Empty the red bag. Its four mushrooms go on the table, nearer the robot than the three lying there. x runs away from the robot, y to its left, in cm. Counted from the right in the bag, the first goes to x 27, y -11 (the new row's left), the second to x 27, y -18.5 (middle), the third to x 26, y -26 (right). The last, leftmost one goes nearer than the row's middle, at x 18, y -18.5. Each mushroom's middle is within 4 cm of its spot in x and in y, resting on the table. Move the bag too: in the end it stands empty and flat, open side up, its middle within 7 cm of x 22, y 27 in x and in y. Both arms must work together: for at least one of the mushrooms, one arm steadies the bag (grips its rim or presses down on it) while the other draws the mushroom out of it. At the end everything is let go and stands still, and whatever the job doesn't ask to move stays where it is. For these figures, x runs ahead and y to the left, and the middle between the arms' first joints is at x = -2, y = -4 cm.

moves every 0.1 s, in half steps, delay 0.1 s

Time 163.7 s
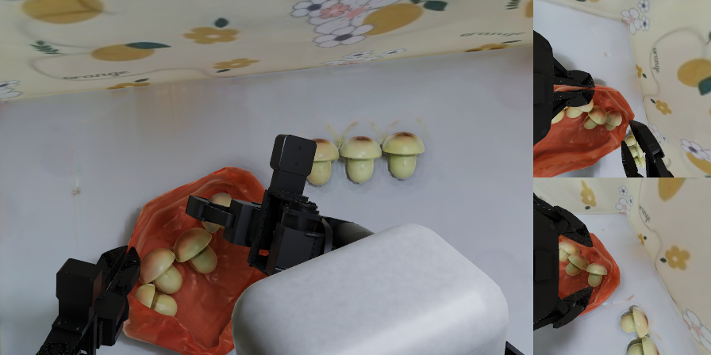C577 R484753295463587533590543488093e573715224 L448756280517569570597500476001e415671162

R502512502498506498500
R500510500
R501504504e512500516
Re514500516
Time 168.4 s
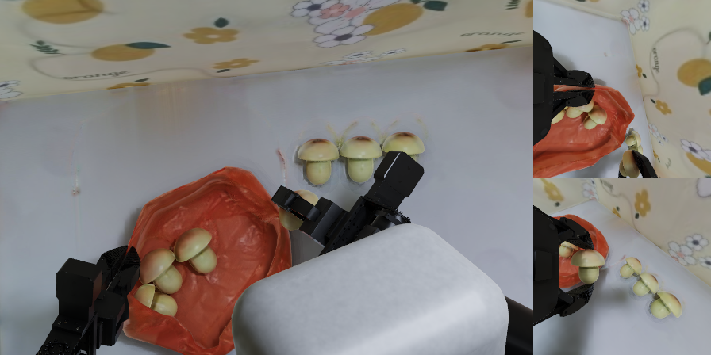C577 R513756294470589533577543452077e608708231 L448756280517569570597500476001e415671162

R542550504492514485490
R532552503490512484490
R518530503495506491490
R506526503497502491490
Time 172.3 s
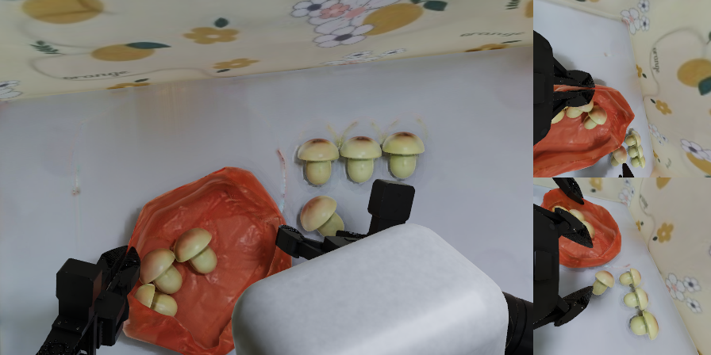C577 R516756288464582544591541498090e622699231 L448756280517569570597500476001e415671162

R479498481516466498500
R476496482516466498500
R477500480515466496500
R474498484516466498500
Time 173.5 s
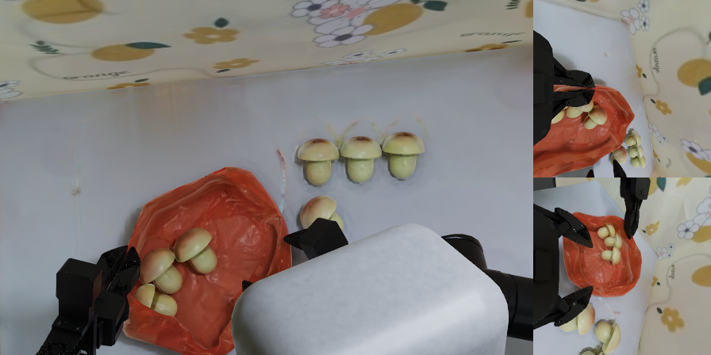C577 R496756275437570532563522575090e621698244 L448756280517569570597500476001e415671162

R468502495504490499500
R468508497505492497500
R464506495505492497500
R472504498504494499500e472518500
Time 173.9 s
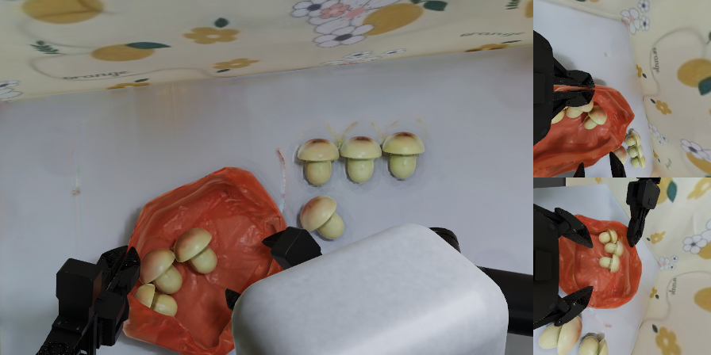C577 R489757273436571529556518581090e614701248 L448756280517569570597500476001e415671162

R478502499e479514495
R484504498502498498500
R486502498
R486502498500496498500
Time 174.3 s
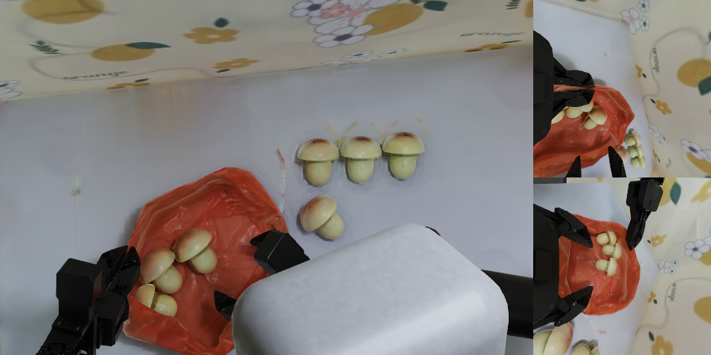C577 R485758273436571529554515583090e610704248 L448756280517569570597500476001e415671162

R488502498
R488502498502498500500
R488502496
R492500497
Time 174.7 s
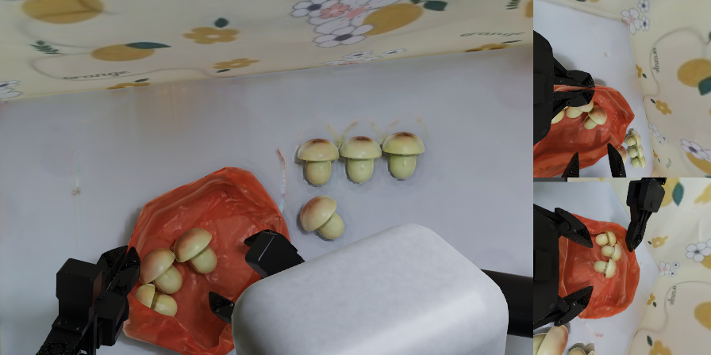C577 R483759273436571529553514584090e608705249 L448756280517569570597500476001e415671162

R496498499
hold
hold
R487520508500498500472
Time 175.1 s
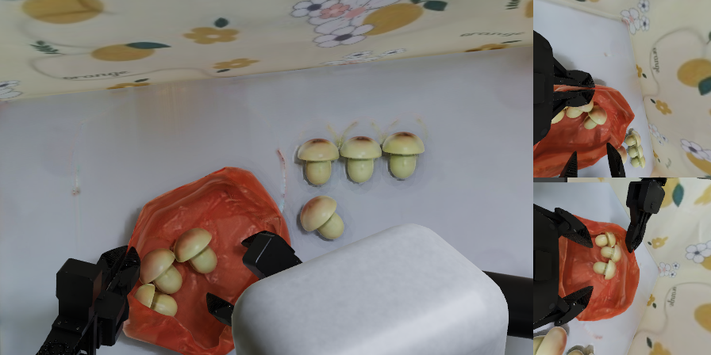C577 R483759273436571529553514584090e607705249 L448756280517569570597500476001e415671162

R476540514500500500472
R471546518500500500476
R474538510498500502490
R478528511
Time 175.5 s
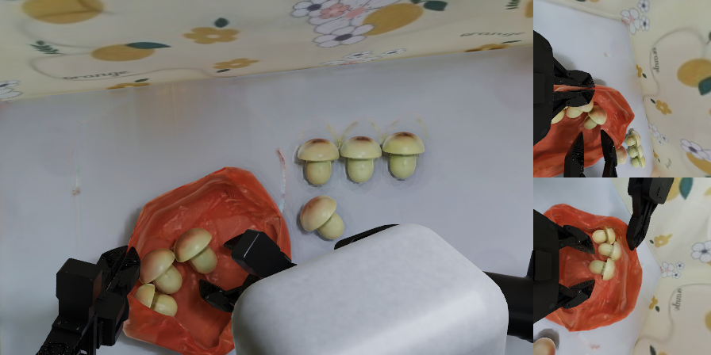C577 R478765275435571528552515584063e603707249 L448756280517569570597500476001e415671162

R489516506
R489512504
R487512506
R485512506
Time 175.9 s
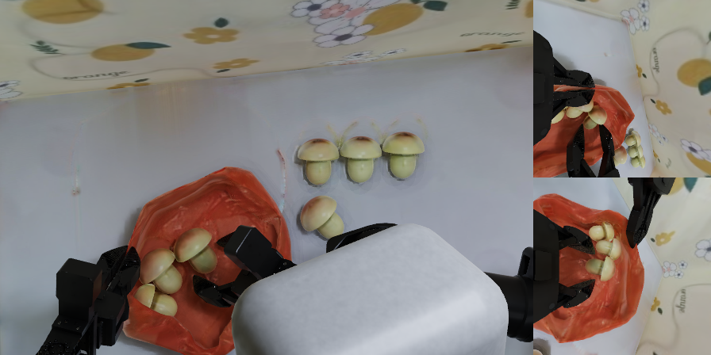C577 R476769276435571528553515584062e600708250 L448756280517569570597500476001e415671162

R489510504
R491508505
R491508503
R489506504
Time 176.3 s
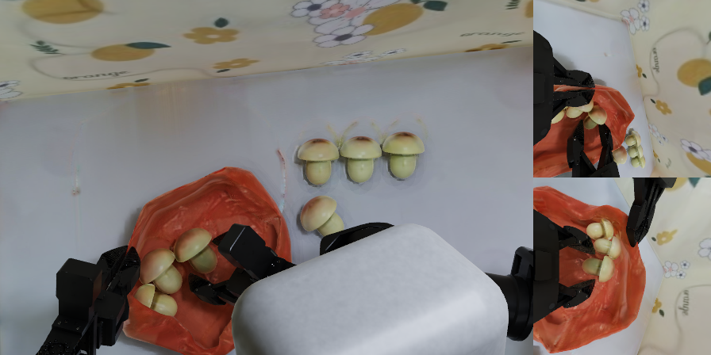C577 R474771277435571528553515584062e598708250 L448756280517569570597500476001e415671162

R491508503
R493506503
R496502501
hold
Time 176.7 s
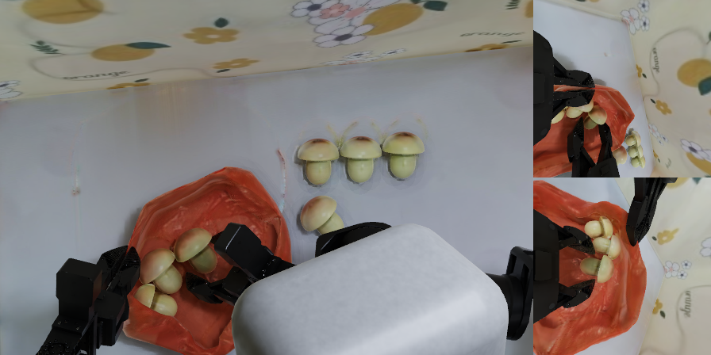C577 R472773278435571528553515584062e596709250 L448756280517569570597500476001e415671162

hold
hold
R500498500500500500460
R500500500500500500460
R500500500500500500460
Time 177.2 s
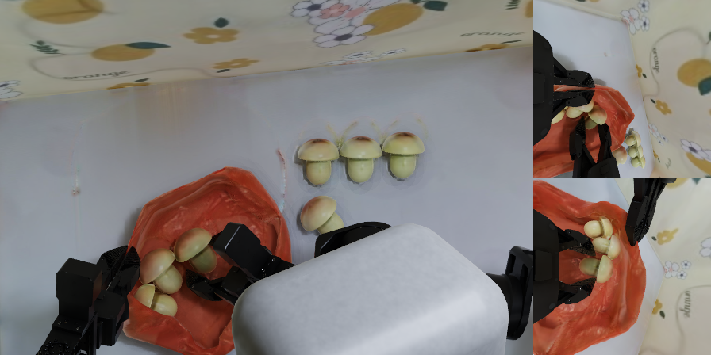C577 R472773278435571528553515584049e596709250 L448756280517569570597500476001e415671162

R500500500500500500460
R500500500500500500460
R500500500500500500460
R517482496
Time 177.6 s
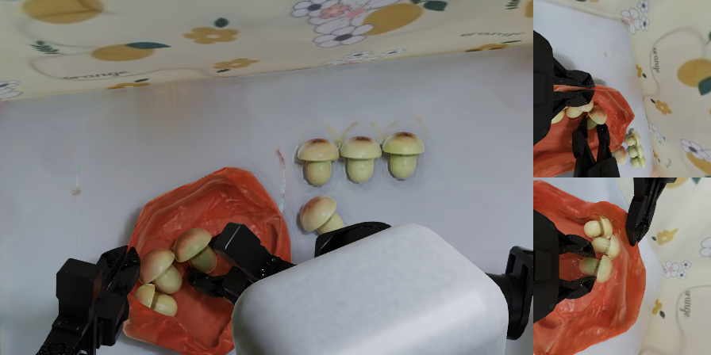C577 R472773278435571528553515584043e596709250 L448756280517569570597500476001e415671162

R535464493
R562442493
R576428491
R586424495500502500490
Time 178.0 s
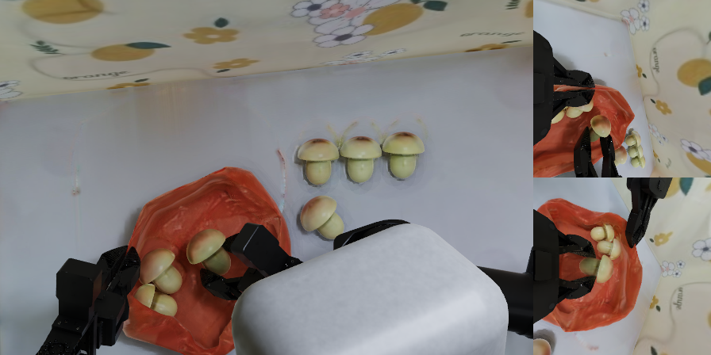C577 R480764276435571528552515584043e605706250 L448756280517569570597500476001e415671162

R589428497500504500490
R586454509500510500490e574464465
R576476520502516500490e561468459
R576492522500518498490
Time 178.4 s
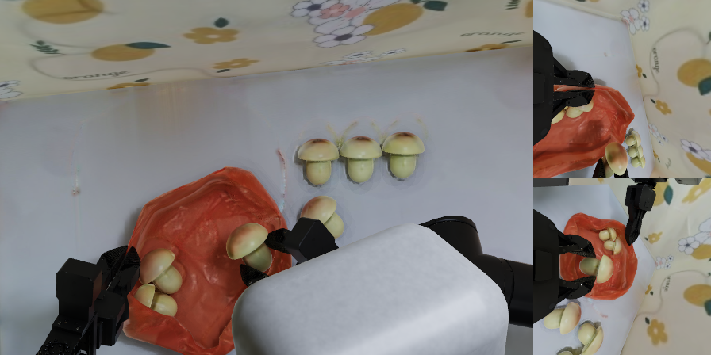C577 R496752277436570531556515581043e620698247 L448756280517569570597500476001e415671162

R575498524500518498490
R575502528500520498490
R575506526498520498490
R547504513498512498490
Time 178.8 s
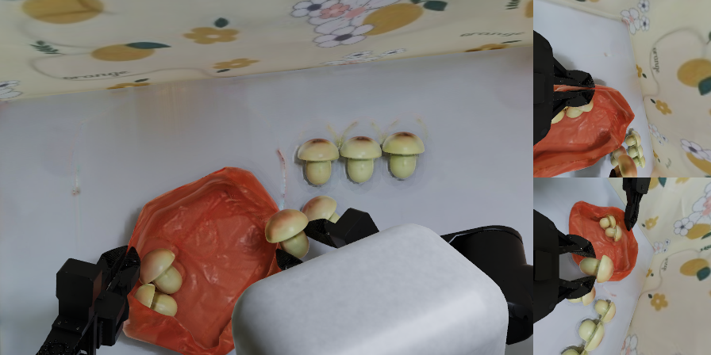C577 R510751283441570540567515573043e630690242 L448756280517569570597500476001e415671162

R548504515500510498490
R558502521500514500490
R577508528500518498490e538452475
R549506513498512500490e521472479
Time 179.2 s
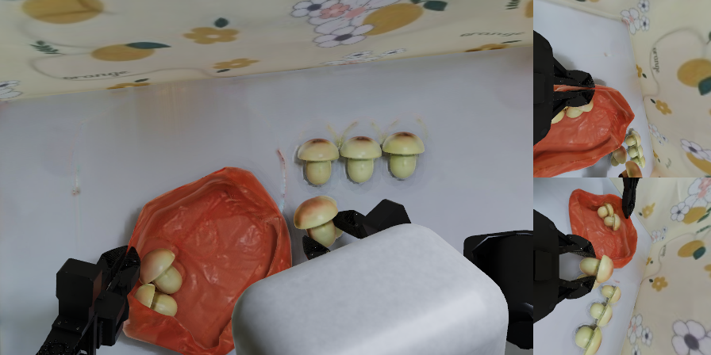C577 R521751288445570546574515566043e637682239 L448756280517569570597500476001e415671162

R549510513498512498490
R558510521500516500490
R575516526500518498490
R549514511498510498490
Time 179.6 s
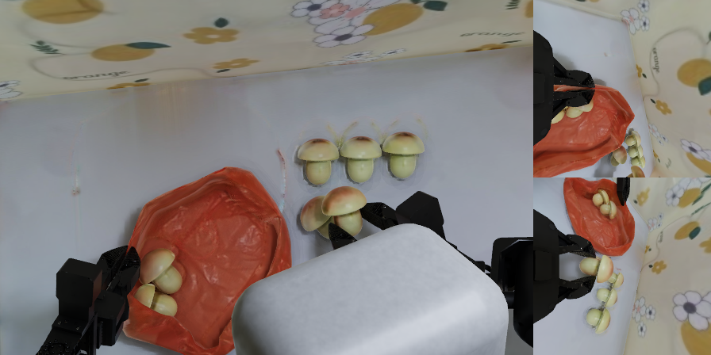C577 R530752291449570550579516559043e641677237 L448756280517569570597500476001e415671162

R539530508498508498490
R538546514498510500490
R549560513499510496490
R529538506500506498490
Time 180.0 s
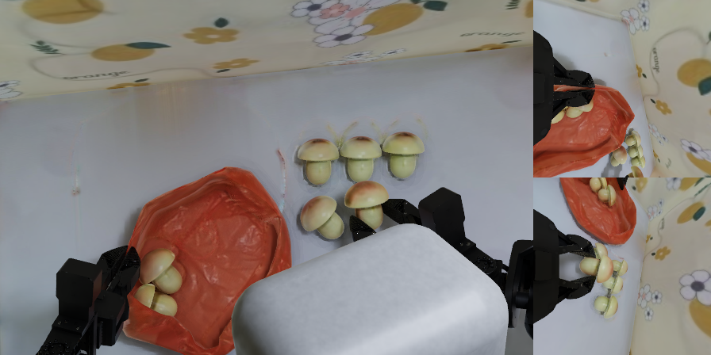C577 R540758295454570554584515552043e643673235 L448756280517569570597500476001e415671162

R512536498
R503538496
R505540497
R502530498
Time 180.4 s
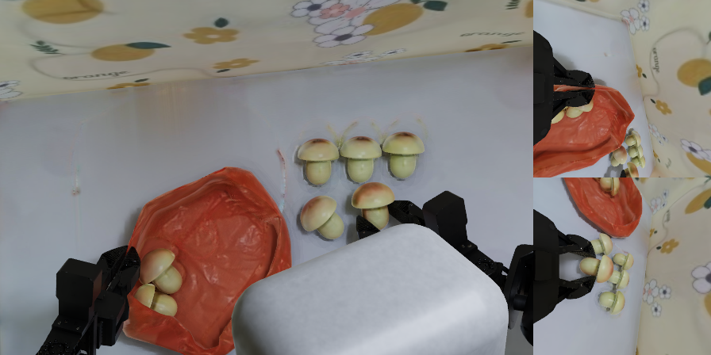C577 R543766296455570555585515550043e642676233 L448756280517569570597500476001e415671162

R502524498e490516484
R500518498e492514485
R504516499
R504516499
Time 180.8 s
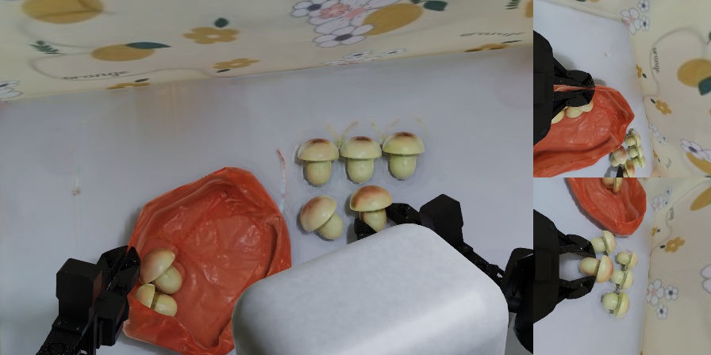C577 R543770296455570555585515550043e640679231 L448756280517569570597500476001e415671162

R502514500
R500512500
R502512498
R502508500
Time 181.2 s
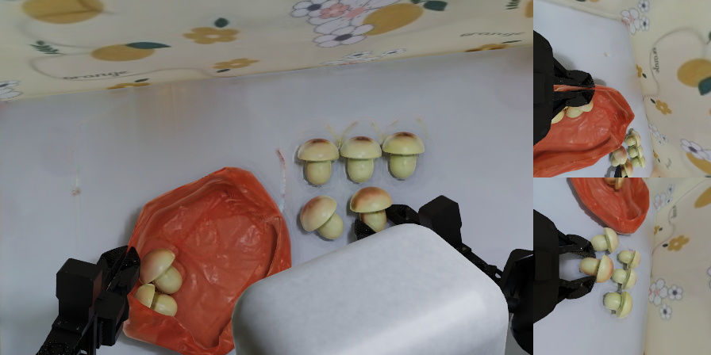C577 R543772296455570555585515550043e639680230 L448756280517569570597500476001e415671162

R500504500
hold
hold
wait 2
R500500498500502500519
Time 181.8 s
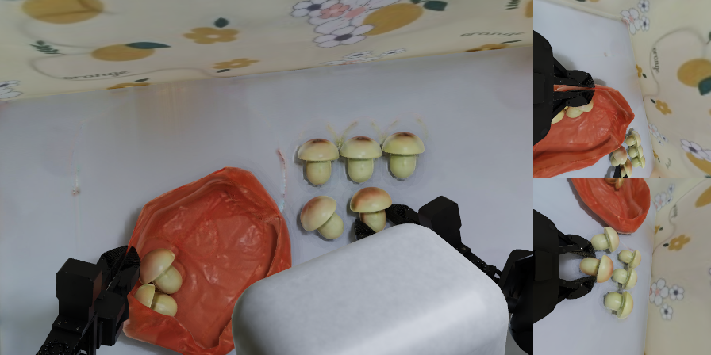C577 R543773296455570555585515550043e639680230 L448756280517569570597500476001e415671162

R500500498498502500519
R500500498498500500517
R500500500500500500508
hold
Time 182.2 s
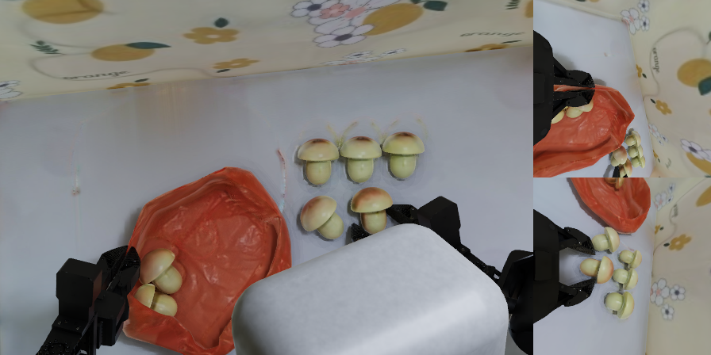C577 R543773296456571555585515550060e639681230 L448756280517569570597500476001e415671162

hold
hold
hold
R505476495500498500500
R507452491500494500500
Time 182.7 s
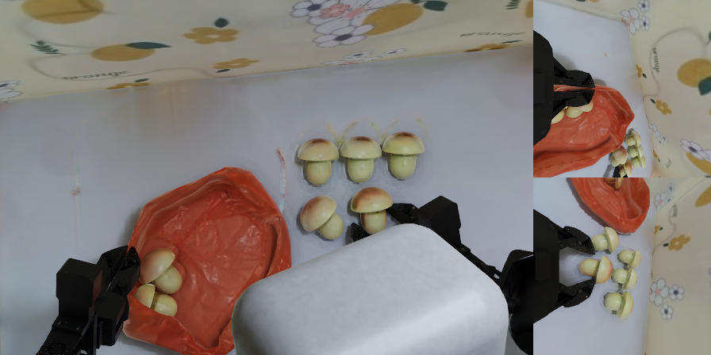C577 R543772296455571555585515550061e640679231 L448756280517569570597500476001e415671162

R504418484502490502500
R499400478501486504500
R463410466499478506500
R431432459499472506500
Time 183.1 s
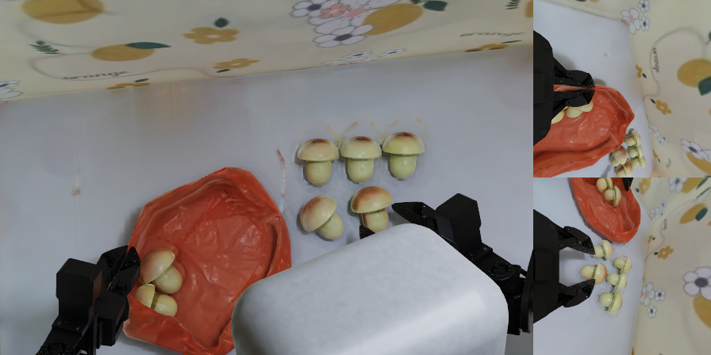C577 R543757292450570552581516557061e645668235 L448756280517569570597500476001e415671162

R418460465501474506500
R423480476501478506500
R425492476501480506500
R453492489501488504500e482542487
